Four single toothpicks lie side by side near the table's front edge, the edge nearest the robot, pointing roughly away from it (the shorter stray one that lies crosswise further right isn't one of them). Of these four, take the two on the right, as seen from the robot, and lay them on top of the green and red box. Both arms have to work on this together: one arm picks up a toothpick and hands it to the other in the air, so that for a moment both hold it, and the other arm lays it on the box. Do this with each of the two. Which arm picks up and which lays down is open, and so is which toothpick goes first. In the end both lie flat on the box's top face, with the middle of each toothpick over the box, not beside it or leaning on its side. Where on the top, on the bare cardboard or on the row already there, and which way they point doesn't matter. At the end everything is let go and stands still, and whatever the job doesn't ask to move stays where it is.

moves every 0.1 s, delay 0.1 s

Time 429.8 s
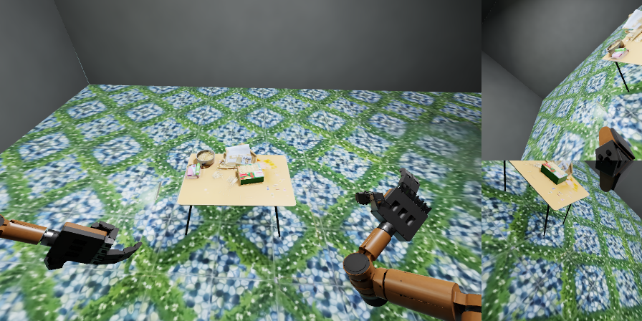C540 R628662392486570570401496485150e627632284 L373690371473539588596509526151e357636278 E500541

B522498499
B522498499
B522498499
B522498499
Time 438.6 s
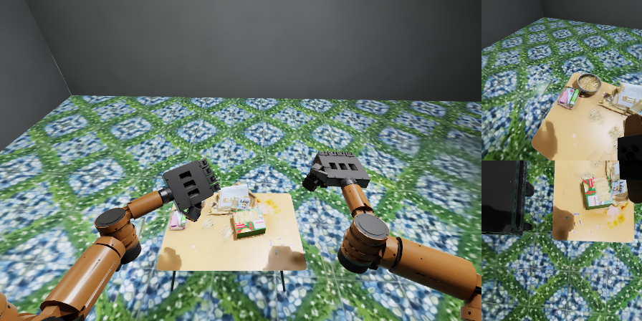C540 R563647394478597503439489422025e630627293 L466659389482591537535471589033e405626274 E500541

R465485474499480493500 L545490471485495487500
R468486473501481493500 L540492469485495488500
R471486473501481493500 L536494468484495489500e494501496
R474487473501482494500 L531496469486496492500e493502497
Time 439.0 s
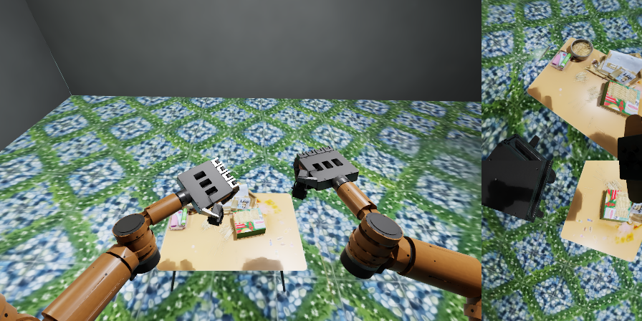C540 R549641382490599498464494407025e632625295 L485655376500599511522489597033e404626271 E500541

R477487475502484495500 L527497470488497494500
R481489476503486495500 L522499472489497495500
R483490477503487495500 L518500474489497496500e497501497
R491495488501493497500 L509500487495499498500
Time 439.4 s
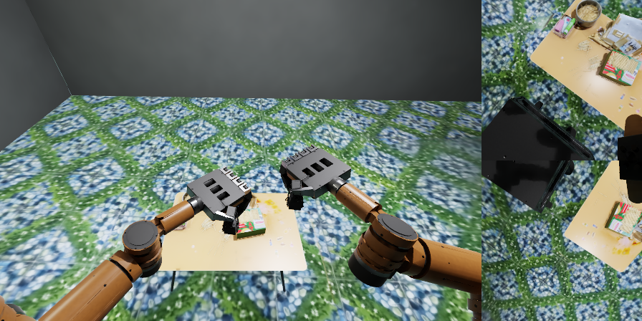C540 R539636371499600499486499401025e634624298 L496654362510599491517507598033e403626269 E500541

R498498498
Le503499498
Le505498496
hold
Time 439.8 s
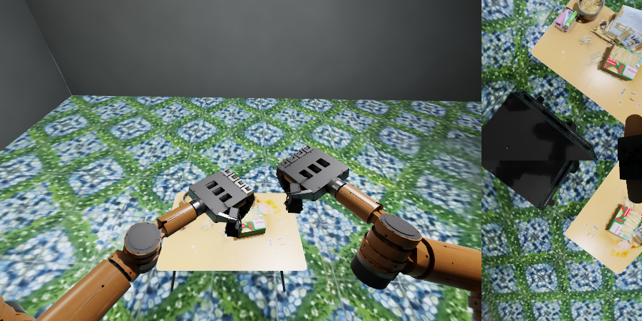C540 R538635370500600500490500400025e635623299 L497654361511599490516509598033e402627269 E500541

hold
R500507500e501507500 L500507500e502506499
R500514500e501514499 L500514500e502513499
R500518500e501518499 L500518500e501518499
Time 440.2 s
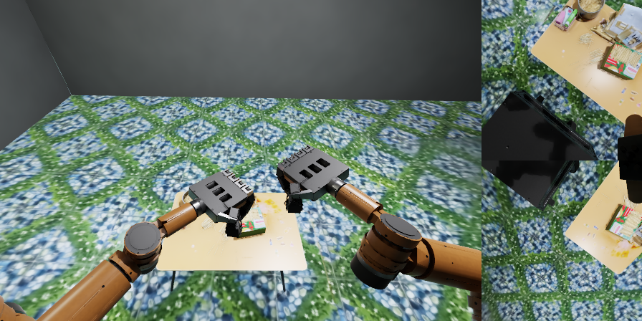C540 R538636370500600500490500401025e635624299 L497655361511599489516509598033e402628269 E500541

R500518500e501518500 L500518500e501518499
R500518500e501518500 L500518500e501518499
R500518500e501518499 L499518500e501518499
R500518499e501518499 L499518500e501517500
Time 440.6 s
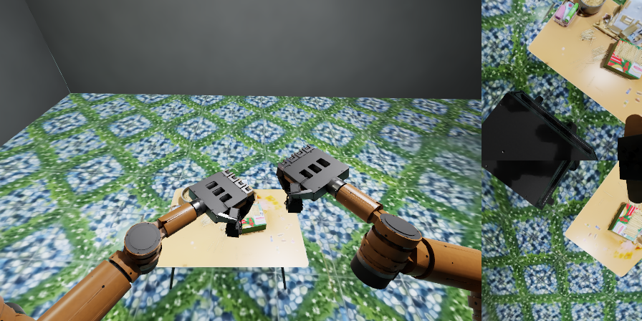C541 R544640367500600500491500400025e641628297 L503659357511599490515509598033e409631264 E500541

R500518499e501518500 L500518500e501517500
R499518500e501518500 L500518500e501518500
R499518500e501518500 L500518500e501518500
R500517500e501518499 L500518500e501517500
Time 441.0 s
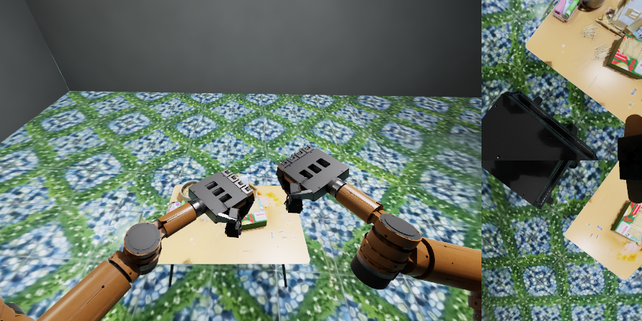C541 R539638368500600500491500400025e636626298 L498658358511599489515509598033e404630265 E500541

R500518500e501518499 L500518500e502517500
R500518500e501518500 L500517500e502518500
R500518500e501518500 L500517500e501518500
R500518500e501518499 L500518501e501517500
